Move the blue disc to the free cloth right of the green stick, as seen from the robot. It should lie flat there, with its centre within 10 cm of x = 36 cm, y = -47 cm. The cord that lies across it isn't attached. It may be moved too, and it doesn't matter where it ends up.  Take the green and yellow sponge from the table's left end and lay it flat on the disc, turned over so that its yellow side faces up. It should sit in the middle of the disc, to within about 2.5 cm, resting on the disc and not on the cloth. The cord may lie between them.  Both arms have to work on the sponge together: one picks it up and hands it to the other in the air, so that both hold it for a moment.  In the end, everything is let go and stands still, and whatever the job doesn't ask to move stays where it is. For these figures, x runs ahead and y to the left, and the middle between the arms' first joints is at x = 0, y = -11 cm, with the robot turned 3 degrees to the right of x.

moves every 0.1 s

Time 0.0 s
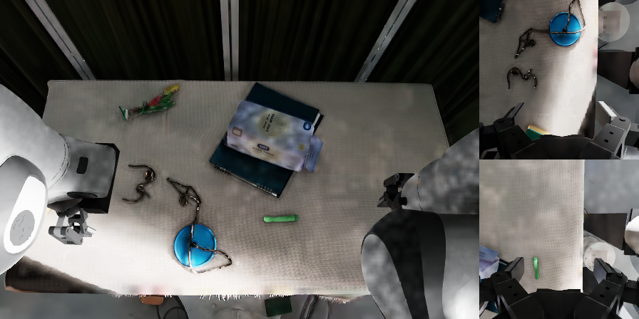C567 R568640273503600497497497400085e562554157 L443639283500600499496499400085e437554166

L503504501500497500460
L505509502500493500460
L511518504500486500460
L517528506500480500464
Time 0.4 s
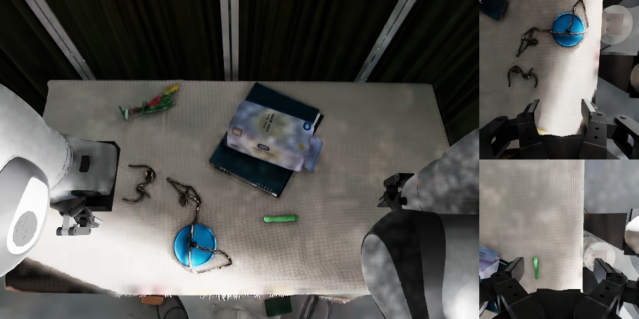C567 R568640273503600497497497400085e562554157 L444640284500600500503500400046e438554166

L521536507499476500480
L522541507499474500490
L520543508498473500500
L519543509498472500500
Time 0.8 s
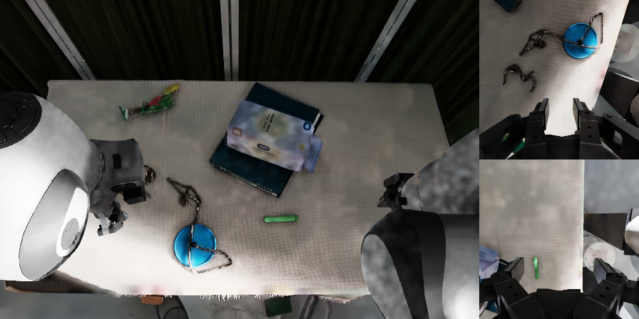C567 R568640273503600497497497400085e562554157 L451649286500600501527501404031e440552171

L519542509498472500500
L519541509498472500500
L520541509498472499500
L520541509499472499500
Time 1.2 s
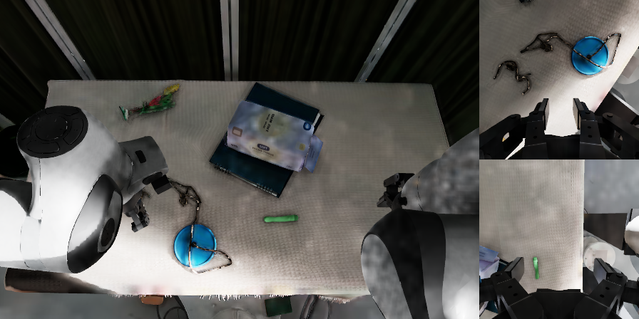C567 R568640273503600497497497400085e562554157 L457659288500600500552500415031e443549179

L520541508499472499500
L520542508499472500500
L520542507498472500500
L521542508498472499500
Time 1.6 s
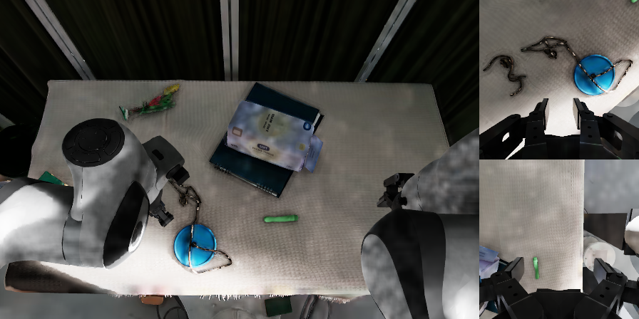C567 R568640273503600497497497400085e562554157 L463669290499600501573501432031e446547188

L521542508498472499500
L521542509498472498500
L522542509498472498500
L522541510498472498500
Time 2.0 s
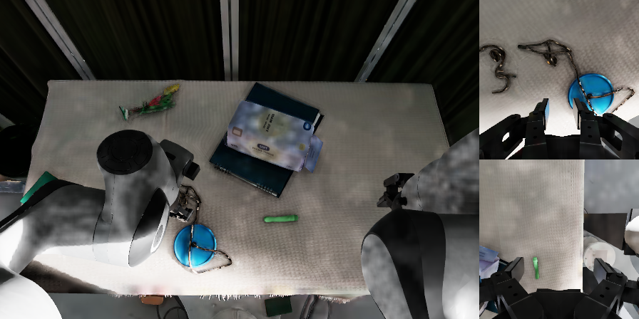C567 R568640273503600497497497400085e562554157 L468680291499600501589501454031e448546200

L523541510498473499500
L523541511498473499500
L520540511499477499500
L517538510499482499500
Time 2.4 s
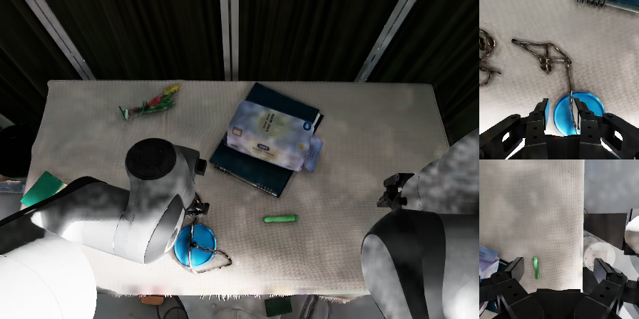C567 R568640273503600497497497400085e562554157 L473688293499600501597501476031e448547211

L513534508498486499500
L510530507498489499500
L508523506498492499500
L506519505499495499500
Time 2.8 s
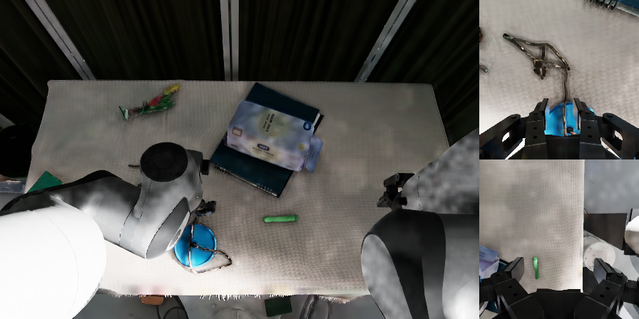C567 R568640273503600497497497400085e562554157 L477696294499600500599501488031e446549223

L503517504499497499500
L501516504
L500516503
L500517503
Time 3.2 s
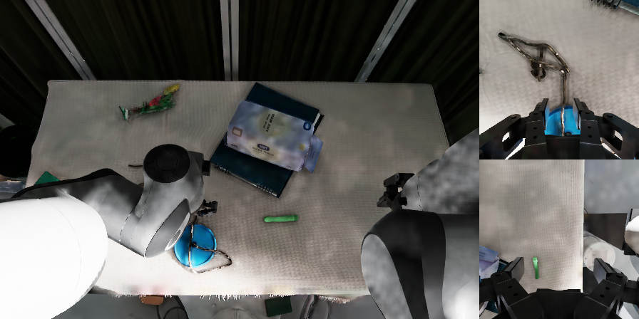C567 R568640273503600497497497400085e562554157 L477699295500600500599501489031e446550227

L501517503
L502515503
L503512502
L503510502
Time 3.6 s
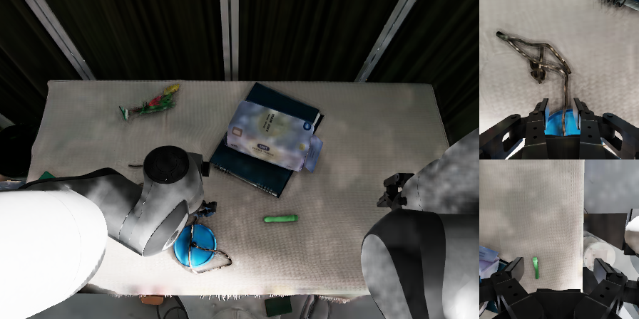C567 R568640273503600497497497400085e562554157 L476701295500600500599500489031e445551229

L503508502
L503507502
L502507502
L502507502
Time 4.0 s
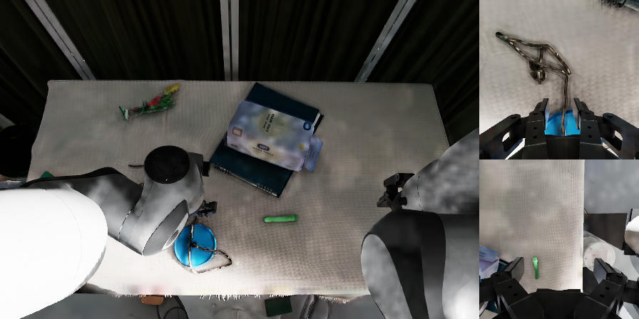C567 R568640273503600497497497400085e562554157 L477701295500600500599500490031e445551230

L503507501
L503506501
L503505501
L502504501
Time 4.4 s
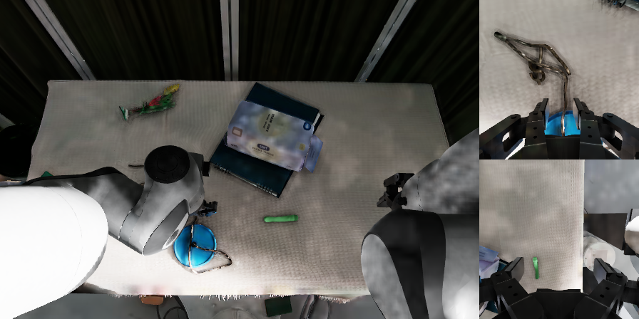C567 R568640273503600497497497400085e562554157 L477702295500600500599500490031e445551231

L502504501
L502504501
L502505500
L502505500
L502505500
L502505500
L501505500
L502504501
L501503501
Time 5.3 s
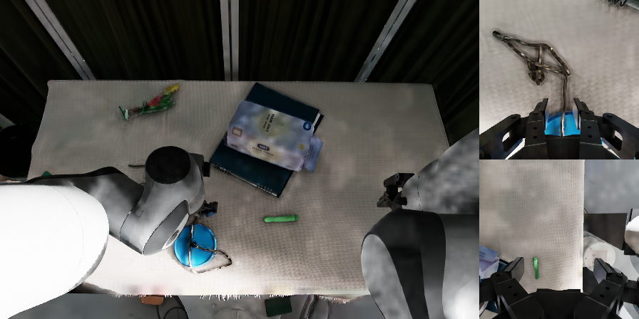C567 R568640273503600497497497400085e562554157 L477703295500600500600500490031e445551231

L501502501
hold
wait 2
L502503499
L503505498
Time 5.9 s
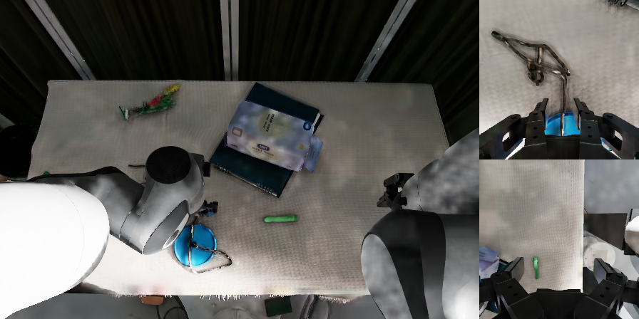C567 R568640273503600497497497400085e562554157 L477703295500600500600500490031e445552232

L503506497
L504507496
L503508496
L503507497
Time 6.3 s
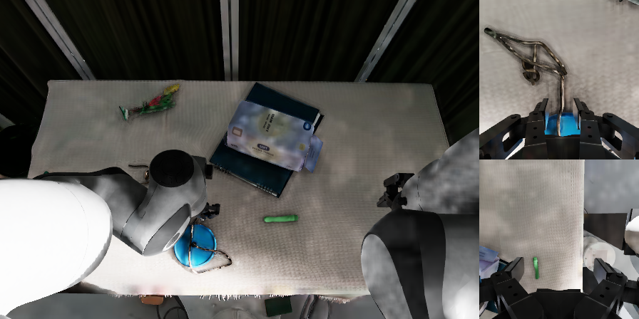C567 R568640273503600497497497400085e562554157 L478705294500600500600500490031e445552234

L502508497
L501509498
L501508498
L501509499
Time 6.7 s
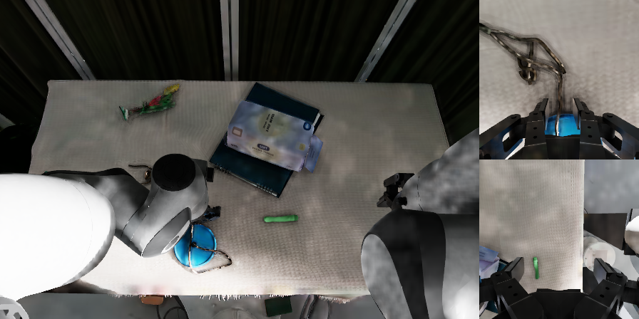C567 R568640273503600497497497400085e562554157 L479707293500600500600500490031e445553236

L501509500
L501508500
L501508501
L500500500
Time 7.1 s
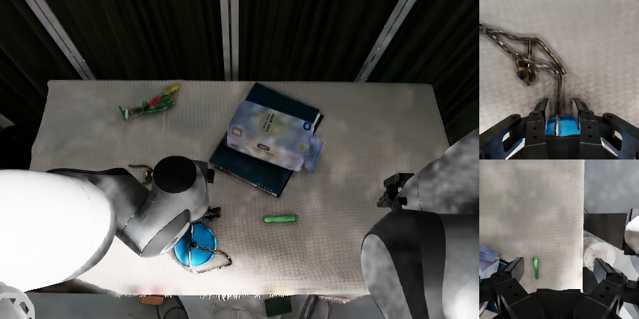C567 R568640273503600497497497400085e562554157 L479708293500600500599500490031e445554237

L500500500
L500495500
L500495499
L500495499e500497494
L500495499500500500469
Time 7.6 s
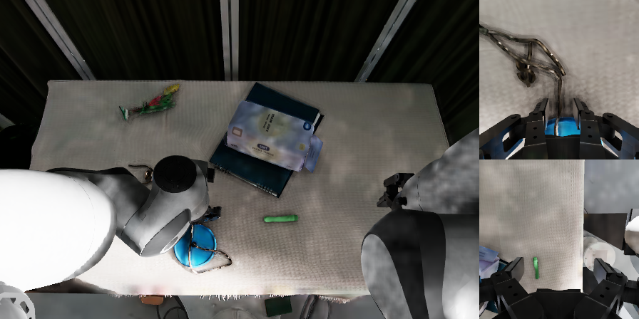C567 R568640273503600497497497400085e562554157 L479708294500600500600500490030e445554237

L500496498500500500469
L500496498500500500472
L498493497499500500487
L497493498
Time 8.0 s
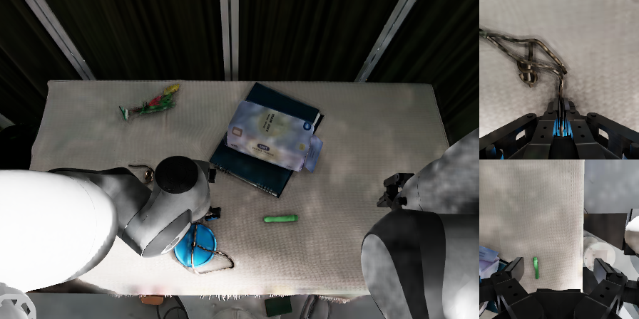C567 R568640273503600497497497400085e562554157 L480708294500600501599500490005e445554237

L497494498
L497494498
L498494497
L498494497
L498494497
L498494497
L496483498
L494473498
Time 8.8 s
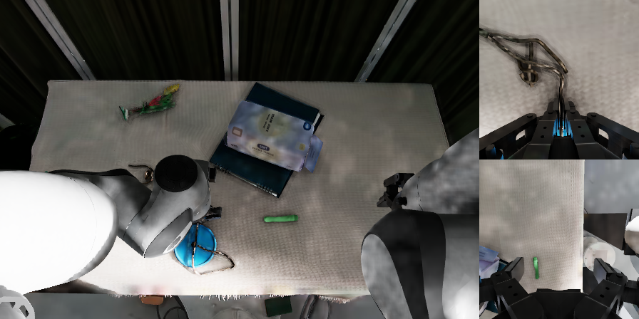C567 R568640273503600497497497400085e562554157 L480707293502600499600498491005e445553236

L491459499
L488449499
L486444498502501503496
L485442496502501503496
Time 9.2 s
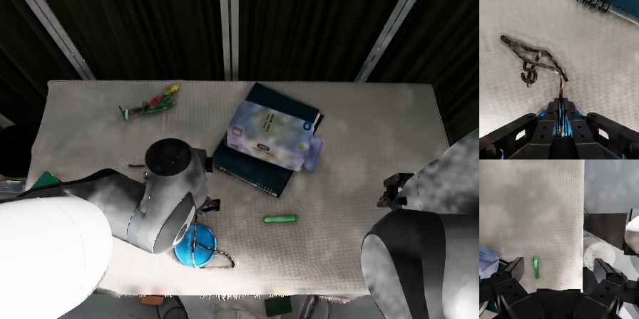C567 R568640273503600497497497400085e562554157 L480695295503600498600497491005e447549224

L484442495502501503496
L485444494502501503496
L488458493502501502496
L486461494
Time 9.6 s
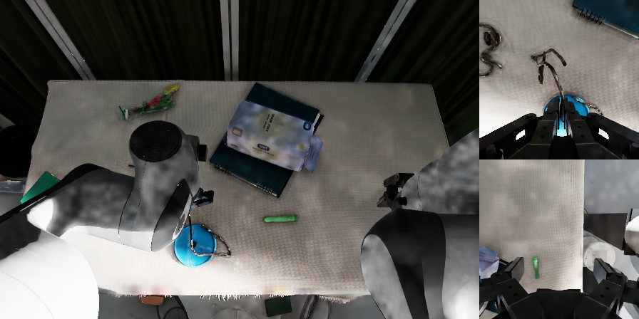C567 R568640273503600497497497400085e562554157 L477681295500600500600500491005e449546207

L482461495
L477458496
L481466497
L475471500
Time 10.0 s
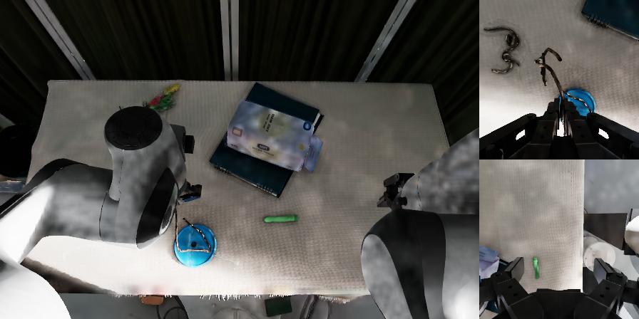C567 R568640273503600497497497400085e562554157 L470671296499600500600501491005e450546197

L469476501
L461479502
L468485501
L463489503
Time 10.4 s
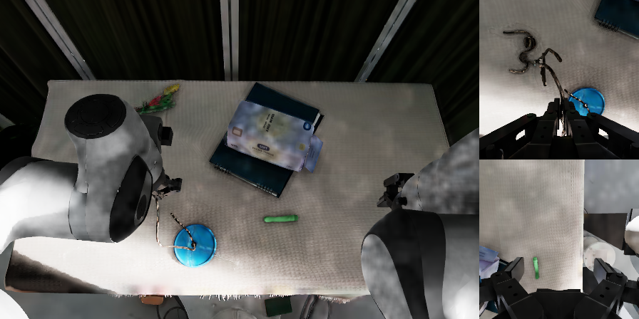C567 R568640273503600497497497400085e562554157 L461666297500600501600500491005e449547193

L460493503
L453496504
L460497502
L458498503
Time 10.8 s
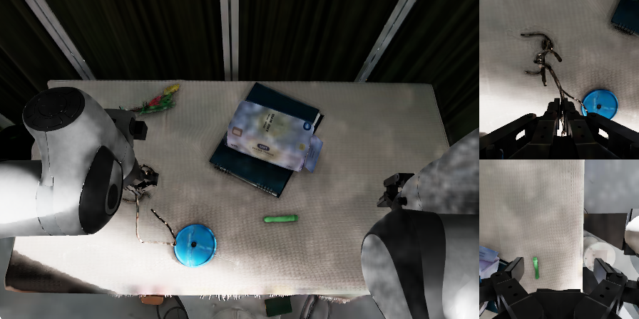C567 R568640273503600497497497400085e562554157 L452665299502600501600499492005e448546194

L457499503499502502496
L452501504499503502496
L461501504498502501496
L459505505
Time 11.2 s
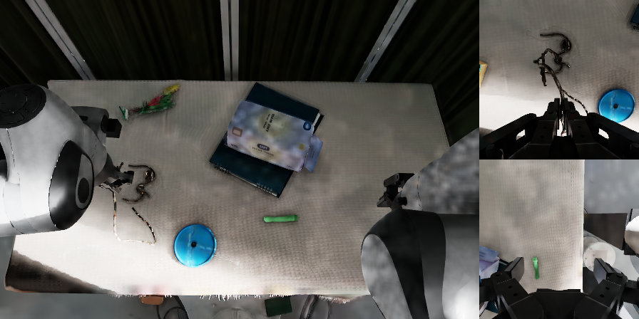C567 R568640273503600497497497400085e562554157 L439665300501600502600499492005e447546195

L458509508
L453512510498502501496
L462511510
R494503500500500500485 L465520511
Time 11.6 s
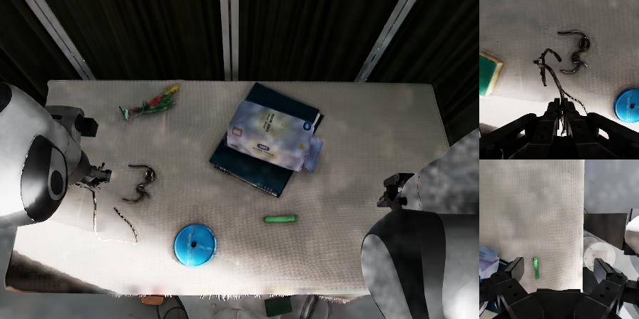C567 R568640273503600497497497400085e562554157 L429666301501600500600499492005e445546198

R489506501500500500485 L468529511
R483508501500500500486 L467537511500503501496
R483508501 L473531509
R474514501 L478537507
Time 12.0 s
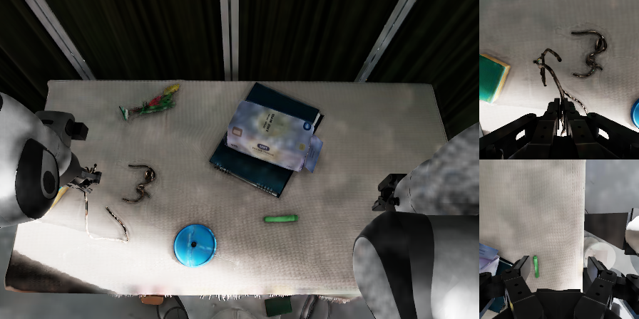C567 R566640273503600497498497400070e561554157 L420675303501600500600499492005e441546207

R466519501500502501500 L483540506
R459524501500503501500 L485546507
R466522501 L488538505
R463524502 L488541503
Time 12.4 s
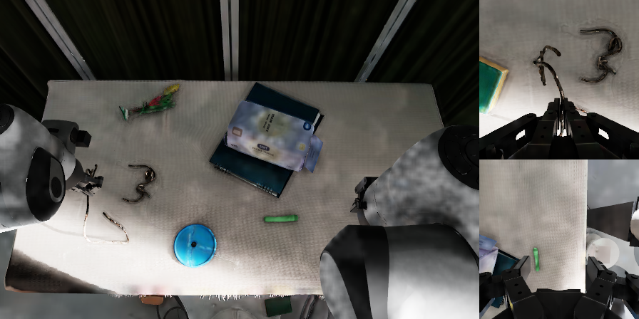C567 R557644273504600499497499400070e562554157 L418686304501600500600499491005e437547217

R461525503499502502500 L488543503
R455527504499502502500 L487546503
R451530503498503502500 L488542503
R450531503498503501500 L490537502
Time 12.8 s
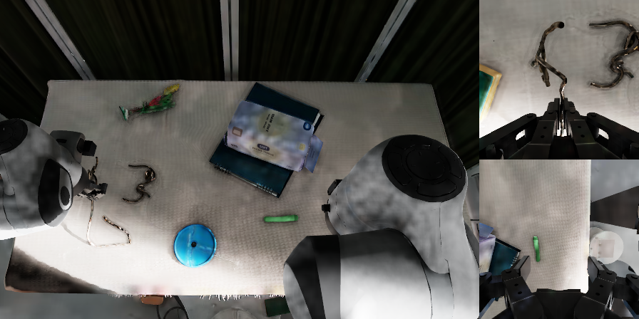C567 R545649274503600500496500400070e562552160 L416697304501600500600499490005e432550227

R450531503498503501500 L491531503
R450531503498502501500 L492519505
R450531503498502501500 L493511506
R450530503498503502500 L494505505
